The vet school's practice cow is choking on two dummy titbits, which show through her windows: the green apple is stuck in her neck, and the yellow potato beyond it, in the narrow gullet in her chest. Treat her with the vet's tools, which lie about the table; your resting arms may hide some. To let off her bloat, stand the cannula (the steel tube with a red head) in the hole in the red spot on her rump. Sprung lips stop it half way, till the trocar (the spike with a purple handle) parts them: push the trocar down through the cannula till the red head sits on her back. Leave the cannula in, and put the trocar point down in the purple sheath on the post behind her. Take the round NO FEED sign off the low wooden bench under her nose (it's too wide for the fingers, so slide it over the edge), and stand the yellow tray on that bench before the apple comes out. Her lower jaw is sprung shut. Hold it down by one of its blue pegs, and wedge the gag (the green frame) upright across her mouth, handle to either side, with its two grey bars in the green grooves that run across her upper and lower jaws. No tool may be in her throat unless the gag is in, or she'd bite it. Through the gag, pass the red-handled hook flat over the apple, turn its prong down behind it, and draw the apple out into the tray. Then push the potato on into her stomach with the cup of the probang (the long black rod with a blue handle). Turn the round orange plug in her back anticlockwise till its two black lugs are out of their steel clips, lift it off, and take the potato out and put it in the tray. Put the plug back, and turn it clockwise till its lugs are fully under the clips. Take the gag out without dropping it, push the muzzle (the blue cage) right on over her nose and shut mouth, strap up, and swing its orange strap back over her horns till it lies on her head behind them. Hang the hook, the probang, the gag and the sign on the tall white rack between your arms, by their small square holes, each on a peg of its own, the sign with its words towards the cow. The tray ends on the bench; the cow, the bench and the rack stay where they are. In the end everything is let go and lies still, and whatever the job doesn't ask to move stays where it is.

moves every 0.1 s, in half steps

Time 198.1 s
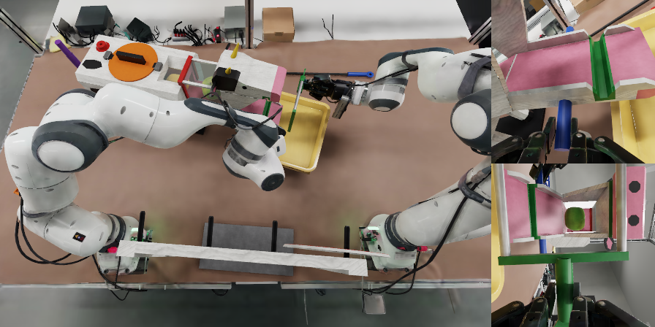C569 R551696404403501525499400500020e629603312 L501715368481558579583552482018e411614312

L472584506484498510490
L472582506484498510490
L472582506484498510490
R480500506 L472582506486498510490
R460500510500498502490 L472582506486498510490
R438500514 L472580506486498510490
R424502520500496502490 L472580506486498510490
R418508526 L472580506486498510490
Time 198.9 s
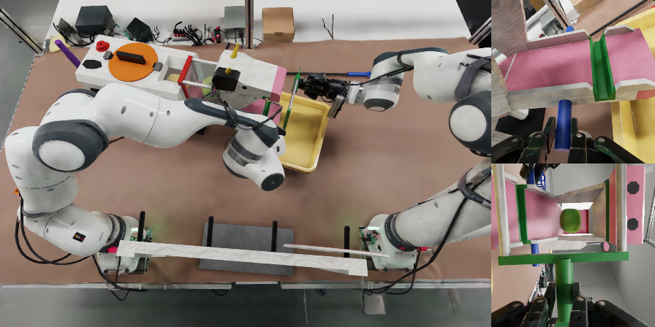C569 R546694404403499524501400500020e628603311 L501716368481558579583553482018e411614312

R418514532 L472580506486498510490
R438520532 L472580506486498510490
R444522532498498500490 L474578506486498510490
R450522532 L474578506486498510490
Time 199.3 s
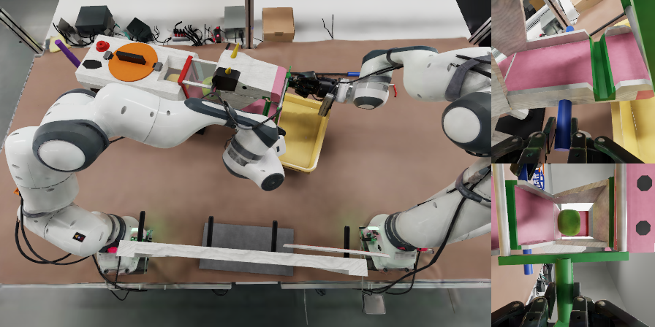C569 R537693405403499523501400499020e625604313 L501716368481558579583553482018e411614312

R452522532 L474578504486498510490
R454520530498498500490 L474578506486498510490
R452520530 L474578504486498510490
R452520530 L474578504486498510490
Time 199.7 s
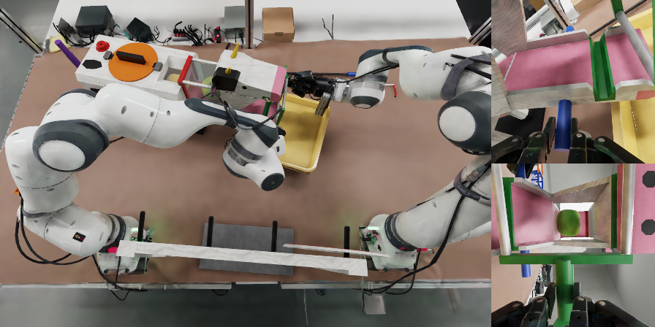C569 R534693406403498522502400499021e624605315 L501716368481558579583553482018e411614313

R452518530 L474578504486498510490
R450518530 L474578504486498510490
R448518530 L474578504486498510490
R448518528498500500490 L474578504486498510490
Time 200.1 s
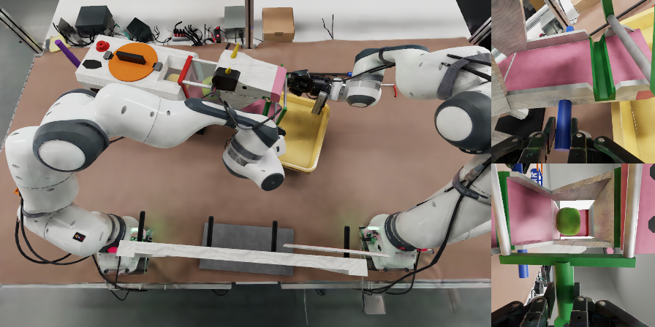C569 R531694407403498523502400499021e623606316 L501716369481558579583553482018e411614313

R456518524 L474578504486498510490
R468518522 L474578504486498510490
R478518520 L474578504486498510490
R484516518 L474578504486498510490
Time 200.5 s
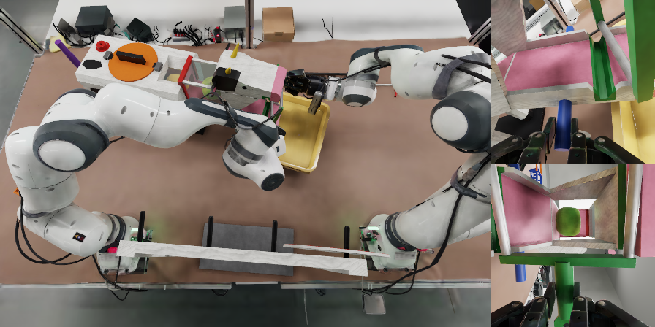C569 R528694408403497522503400499021e622607317 L501716369481558579583553482018e411615313

R486516518 L474578504486498510490
R486516518 L474576504486498510490
R486516518 L474576504486498510490
R486516518 L474576504486498510490
R486516516 L474576504486498510490
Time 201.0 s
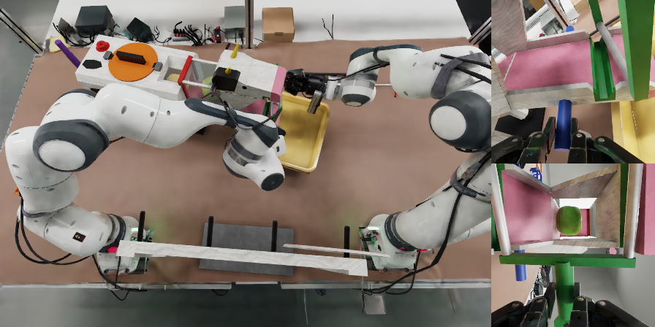C569 R527694409403497522502400499021e621608318 L501716369481558579583553482018e411615313

R488514512 L474576504486498510490
R494508508 L474576504486498510490
R498502504 L474576504486498510490
L474576504486498510490
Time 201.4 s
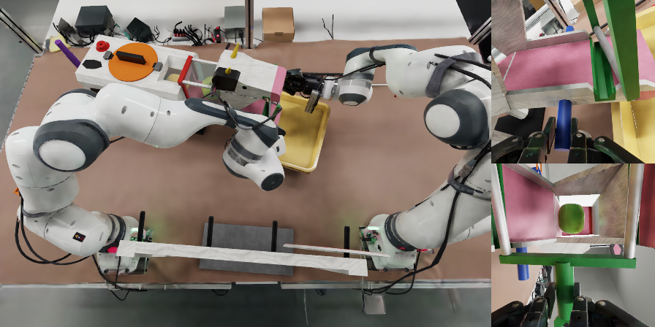C569 R525696410403497522503400500021e621610320 L501716369481558579583553482018e411615313

R504498498 L474576504486498510490
R504498496 L474574504486498510490
R504496496 L474574504486498510490
R504496496 L474574504486498510490
R504496496 L474574504486498510490
R504496496 L474574504486498510490
R504496496 L474574504486498510490
R504496496 L474574504486498510490
R504496496 L474574504486498510490
R504496496 L474574504486498508490
R504496496 L474574504486498510490
R504496496 L474574504486498510490
R504496496 L474574504486498510490
R504488496 L474574504486498510490
R504482496 L474574504486498510490
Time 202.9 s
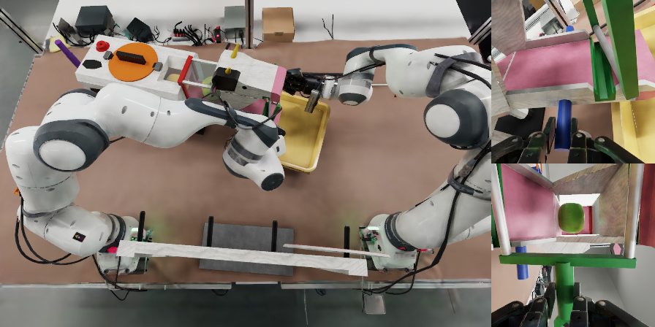C569 R525696411403497522503400500021e621610319 L500716369481558579583553482018e411615313

R504476494 L474574504486498510490
R504474494 L474574504486498510490
R504472492 L474574504486498510490
R502472492 L474574504486498508490
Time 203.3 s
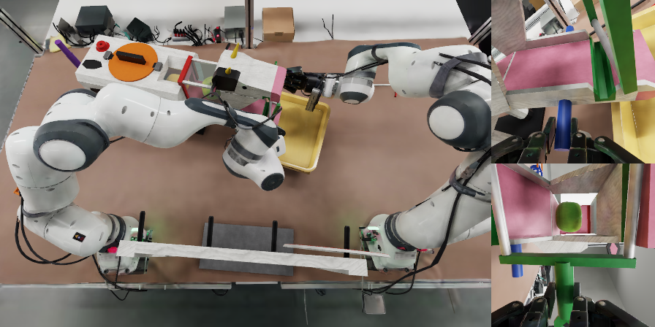C569 R526694411403498523501400499021e621608318 L500716369481558579583553482018e411615313

R500472492 L480566504484498500490
R498472492 L486556502482498492490
R498472492 L492546500478498482490
R496472492498496504490 L498538498476500474490
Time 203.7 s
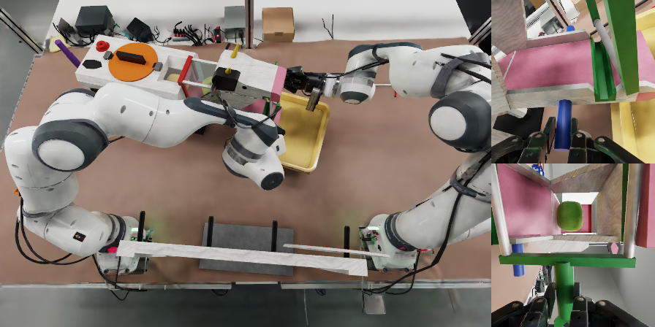C569 R526694411403499524500400499021e621608317 L501716369482560578585550482018e410614313

R496472492498496504490 L500528498476502474490
R496472492 L500518498480502478490
R496472492 L500512498482502484490
R496472494 L500502498486502490490
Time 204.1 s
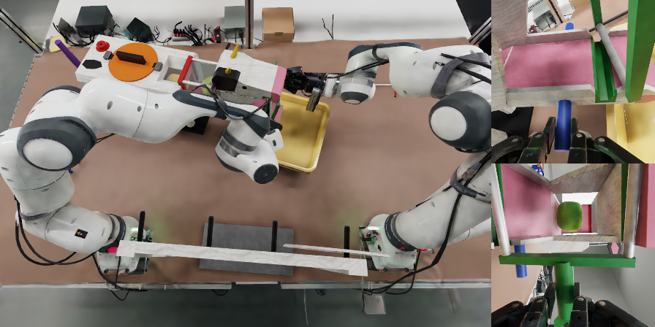C569 R526694411403500524500400500021e621608317 L501715368487566574589540480018e406611312

R496470494 L500502498488504492490
R496470494 L502494496490504494490
R496470494 L502486496492504494490
R496470494 L502480496494504494490
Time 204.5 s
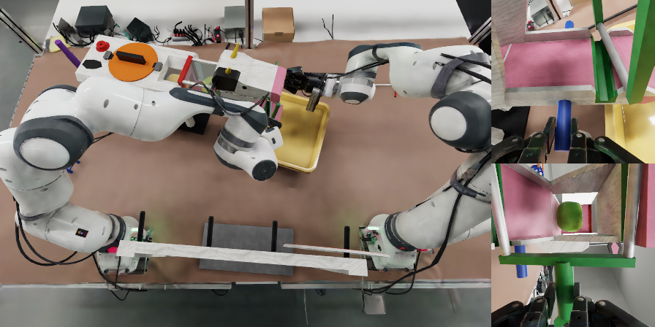C569 R526694411403500524500400501021e621608317 L501715368488568573590538479018e405611312

R496470494 L502480496494504496490
R496470494 L504474496496506496490
R496470494 L504468496496506496490
R496470494 L504462496498506496490
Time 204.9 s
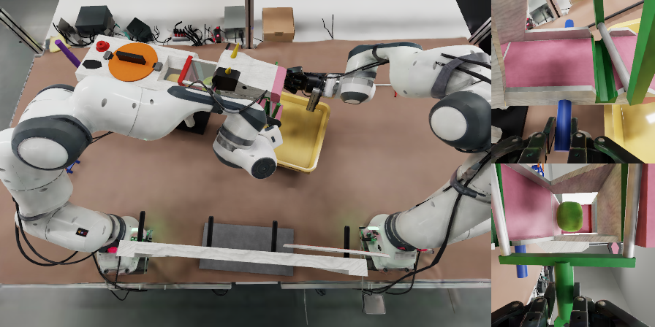C569 R526694411403500524500400501021e621608317 L501715368489569572591536479018e404610312

R496470494502496504490 L506460496498506496490
R496470494502496506490 L506460496500506498490
R496470494502496506490 L504460496500506498490
R496470494502496506490 L504460496500506498490
R496470494502496506490 L504460496502506498490
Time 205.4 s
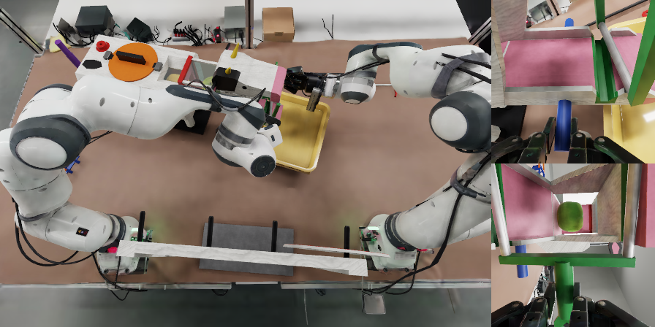C569 R526694411403500523500400501021e621608317 L501715368490570570592534479018e404610312

R496470494502496506490 L504460496502508500490
R496470494502496506490 L504460496502508500490
R496470494502496506490 L504460496502508500490
R496470494502496506490 L504460496502508500490
R498478496502498504490 L500476498504508506490
R498484498 L496492498506508512490
R500492500502500502490 L490508500506508518490
R502498502500500500490 L486526502508508526490
L482542502510508532490
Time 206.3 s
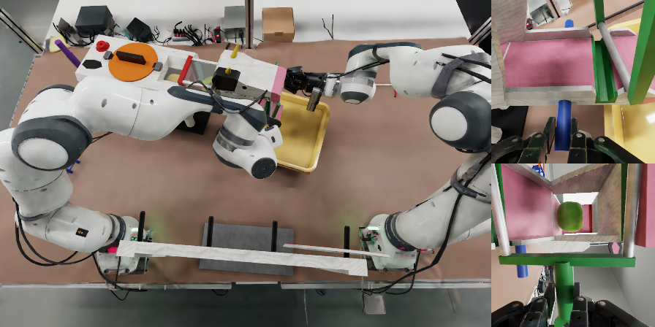C569 R526694411403501524500400501021e621608317 L501715368488568572590538479018e405611312

L476560504508506536490
R502506498 L472572504504504538490
R500514494 L468582504500504538490
R508520490 L462586506498502538490
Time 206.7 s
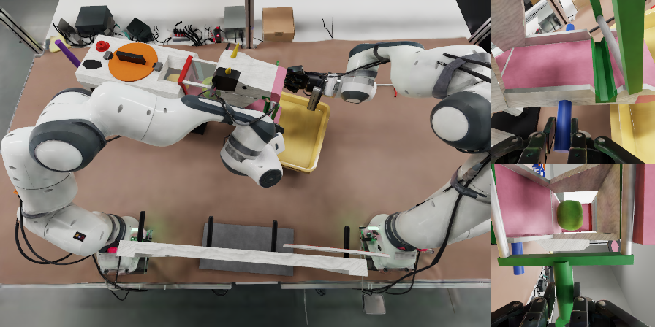C569 R527693411403501524499400501021e622607317 L500717369482561577586548481018e410613312

R516524486 L460588506498502540490
R528524480500500500490 L462582506494500532490
R540524478500502498490 L464578504492500524490
R554524476500508492490 L466578504488498518490
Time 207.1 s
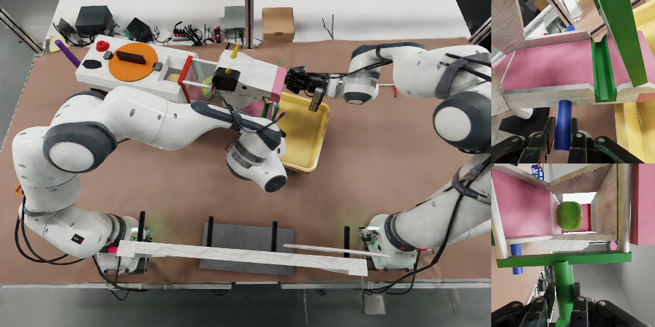C569 R529693410403500525500400501021e623606315 L500718369477556580580558483018e414617313

R562524476500512488490 L466578504486498516490
R550524478500512488490 L466578504486498516490
R546524480500514486490 L466578504486498516490
R544524486500514486490 L466578504486498516490
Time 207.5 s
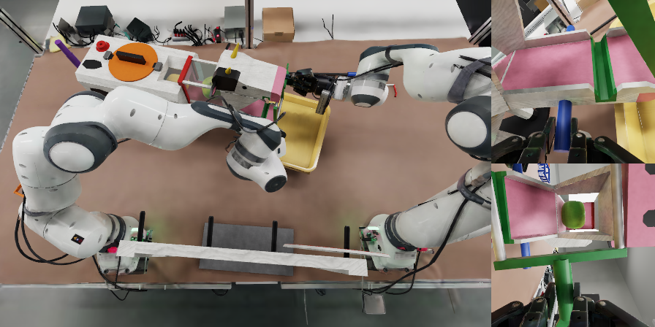C569 R536693407404506529495400502021e625602310 L500718369477556580580558483018e414617313

R542524490500516488490 L466578504486498514490
R538524494500516490490 L466578504486498514490
R534524498500516492490 L466578504486498514490
R532526500500514492490 L466578504486498514490
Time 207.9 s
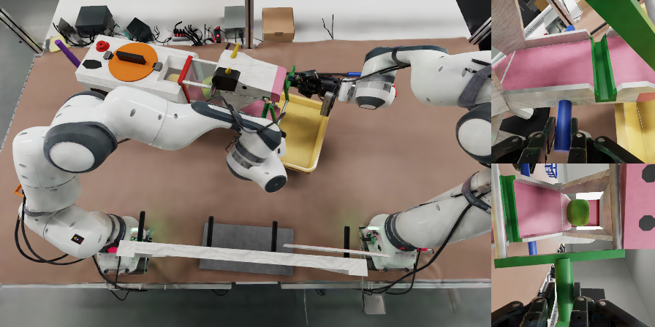C569 R540693405406510532490401503021e626600305 L500718369476556580580558483018e414617313

R530526502500514492490 L466578504486498514490
R530526504500516492490 L466578504486498514490
R532528504500516492490 L466578504486498514490
R526528508500516494490 L466578504486498514490
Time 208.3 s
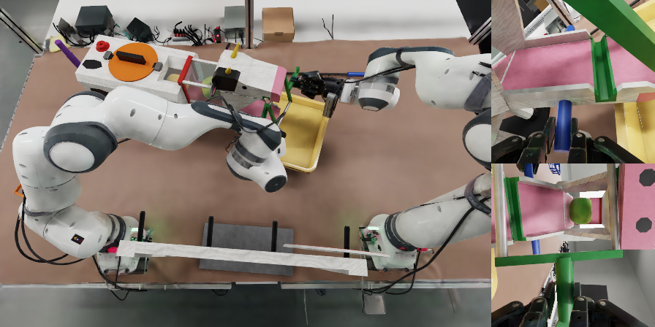C569 R542693404407513535487401503021e627598301 L500718369476556580580558483018e414617313

R522528510500514496490 L466578504486498514490
R516530512500512496490 L466578504486498514490
R514530516500510498490 L466578504486498514490
R512530516500510498490 L466578504486498514490
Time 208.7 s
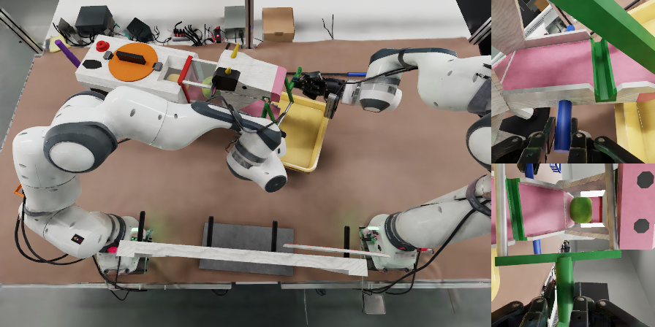C569 R543692403408514536487401504021e627597300 L500718369476556580580558483018e414617313

R512530516500510498490 L466578504486498514490
R512530516500510498490 L466578504486498514490
R512530516500510498490 L466578504486498514490
R512530516500510498490 L466578504486498514490
R510530516500508496490 L466578504486498514490
R508530512500506496490 L466578504486498514490
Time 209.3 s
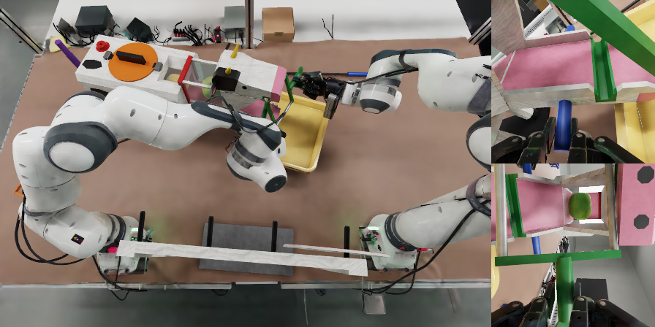C569 R544692404409512539488401504021e627597300 L500718369476556580580558483018e414617313

R506530510500504494490 L466578504486498514490
R504530508500502494490 L466578504486498514490
R504530508 L466578504486498514490
R504530508 L466578504486498514490
R498532508 L466578504486498514490
R492534510 L466578504486498514490
R492534510 L466578504486498514490
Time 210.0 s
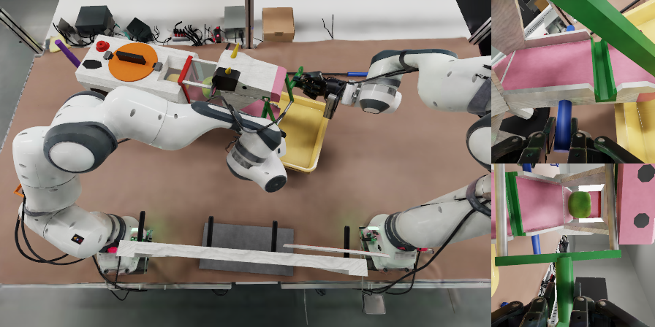C569 R544692404409512539488401504021e627597300 L500718369476556580580558483018e414617313

R492534510 L466578504486498514490
R492534510 L466578504486498514490
R492534510 L466578504486498514490
R492534510 L466578504486498514490
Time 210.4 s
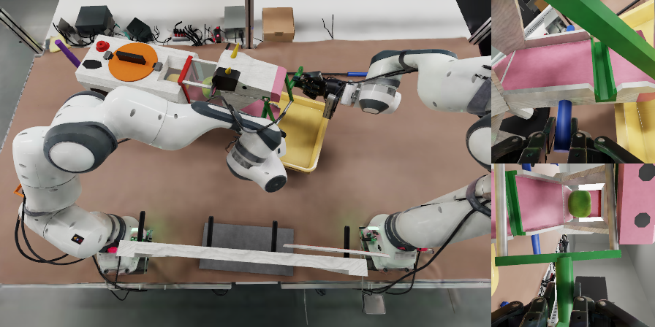C569 R544693405409512540488401504021e627597300 L500718369476556580580558483018e414617313

R494534508 L466578504486498514490
R496530510 L466578504486498514490
R498524508 L466578504486498514490
R500520508 L466578504486498514490
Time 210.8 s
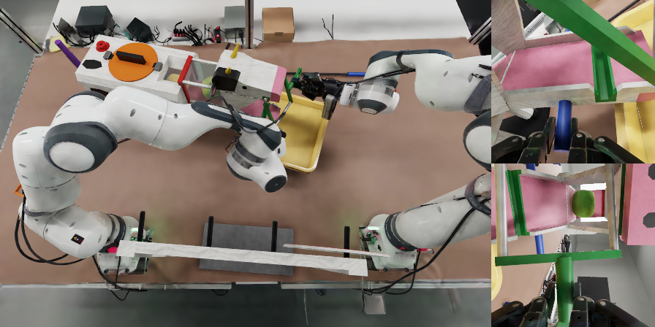C569 R543694405409513540487401504021e627598301 L500718369476556580580558483018e414617313

R500518508 L466578504486498514490
R500518506 L466578504486498514490
R500518506 L466578504486498514490
R500520506 L466578504486498514490
R500520506 L466578504486498514490
R500520506 L466578504486498514490
R500520506 L466578504486498514490
R500520506 L466578504486498514490
R500516506 L466578504486498514490
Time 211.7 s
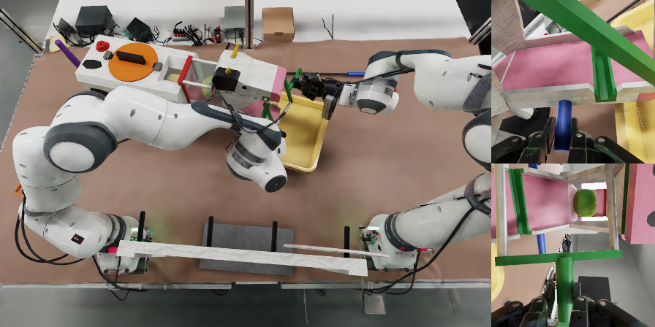C569 R543696405409514540486401504021e626598302 L500718369476556580580558483018e414617313

R498512504 L466578504486498514490
R498506502 L466578504486498514490
L466578504486498514490
L466578504486498514490
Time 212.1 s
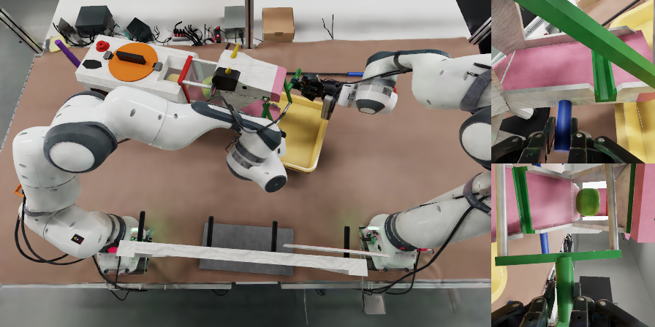C569 R543697406409515540486401504021e626599303 L500718369476556580580558483018e414617313

L466578504486498514490
L466578504486498514490
R498498500502494506490 L466578504486498514490
R494500500504488512490 L466578504486498514490
R488500502506480522490 L466578504486498514490
R486506502506474528490 L466578504486498514490
R486514504508468532490 L466578504486498514490
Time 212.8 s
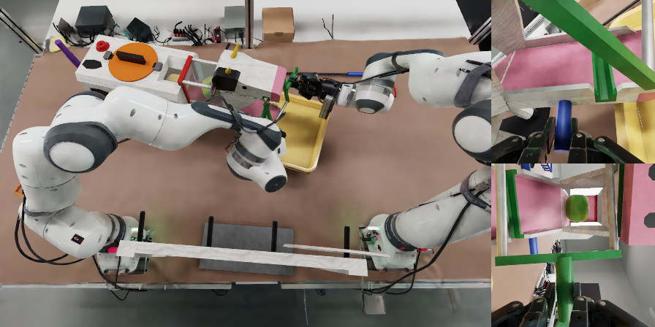C569 R540695406406504534496400500021e626602308 L500718369476556580580558483018e414617313

R488516506508466532490 L466578504486498514490
R494516504506472522490 L466578504486498514490
R494514502504472522490 L466578504486498514490
R490506498506470526490 L466578504486498514490
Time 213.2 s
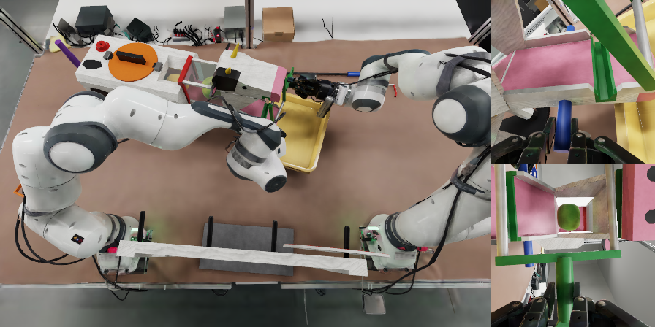C569 R538697408403490523510400497021e625609320 L500718369476556580580558483018e414617313

R492498492506474520490 L466578504486498514490
R496500494504476518490 L466578504486498514490
R500502492504478516490 L466578504486498514490
R502498488502482512490 L466578504486498514490
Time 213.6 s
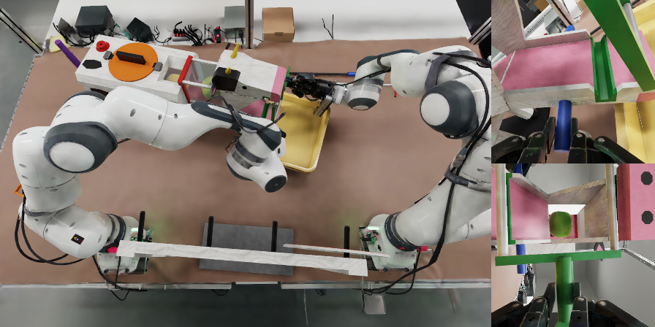C569 R536697409403481515518402496021e625615327 L500718369476556580580558483018e414617313

R506498486502486508490 L466578504486498514490
R508498484500488504490 L466578504486498514490
R510494482500488504490 L466578504486498514490
R510494480500490504490 L466578504486498514490
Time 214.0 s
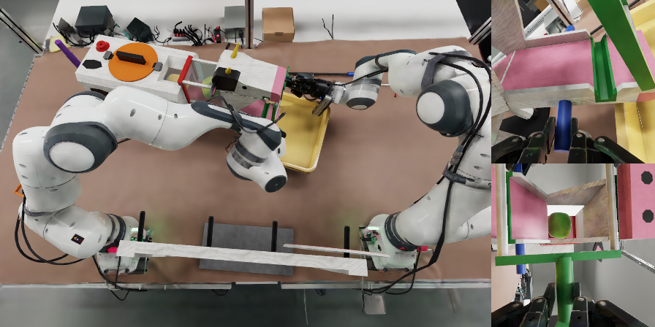C569 R536698409403480514520402496021e624617329 L500718369476556580580558483018e414617313

R510494480500490502490 L466578504486498514490
R510496480500490502490 L466578504486498514490
R510496480500490502490 L466578504486498514490
R510496480500490502490 L466578504486498514490
R510496482500490502490 L466578504486498514490
R510496482500490502490 L466578504486498514490
R510496486498492502490 L466578504486498514490
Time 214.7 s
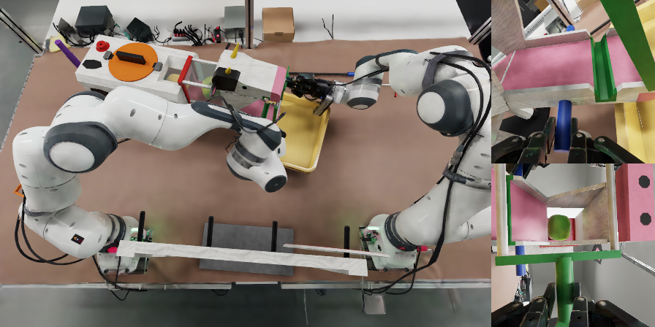C569 R536698409403479512520402495021e625617329 L500718369476556580580558483018e414617313

R508496486498494502490 L466578504486498514490
R506496486498494502490 L466578504486498514490
R504496486498494502490 L466578504486498514490
R504496486498494502490 L466578504486498514490
R506496486498494502490 L466578504486498514490
R506496486498494502490 L466578504486498514490
R506498486498494502490 L466578504486498514490
R506498486498494502490 L466578504486498514490
R506496486498494502490 L466578504486498514490
R506496486498494502490 L466578504486498514490
R506496486498494502490 L466578504486498514490
R506498486498494502490 L466578504486498514490
R506498486498494502490 L466578504486498514490
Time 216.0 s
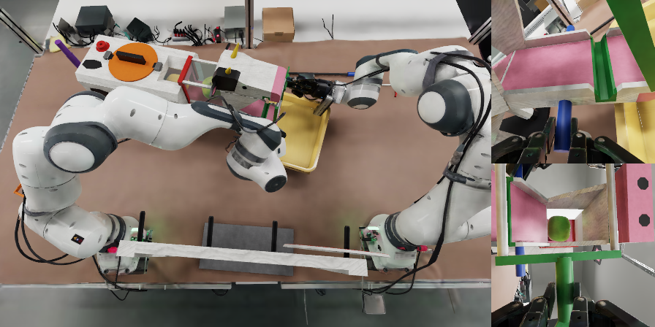C569 R536698408403479511520402495021e625617329 L500718369476556580580558483018e414617313

R506498490498494502490 L466578504486498514490
R506498490 L466578504486498514490
R504498490 L466578504486498514490
R504498492 L466578504486498514490
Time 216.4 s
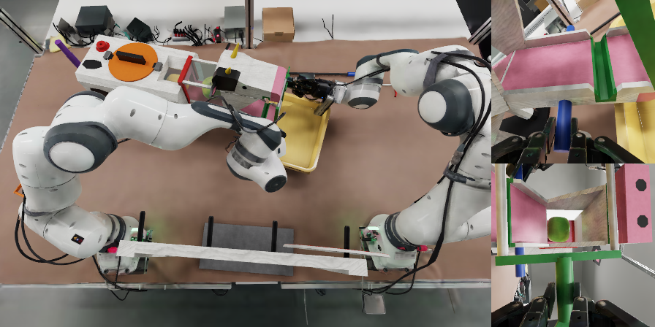C569 R537697408403479511520402495021e626617329 L500718369476556580580558483018e414617313

R502498492 L466578504486498514490
R502498492 L466578504486498514490
R502498492 L466578504486498514490
R504500492 L466578504486498514490
R504500494 L466578504486498514490
R504500498 L466578504486498514490
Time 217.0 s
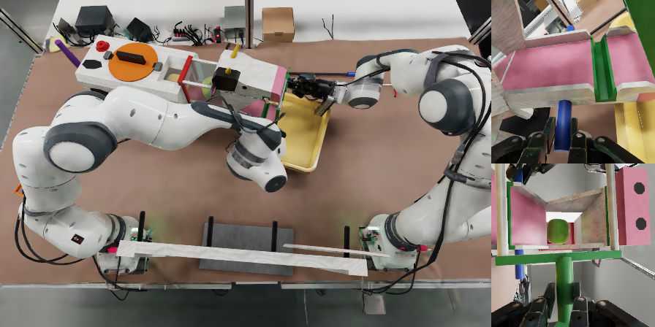C569 R537697407403479510521402495021e626617329 L500718369476556580580558483018e414617313

L466578504486498514490
L466578504486498514490
L466578504486498514490
L466578504486498514490
L466578504486498514490
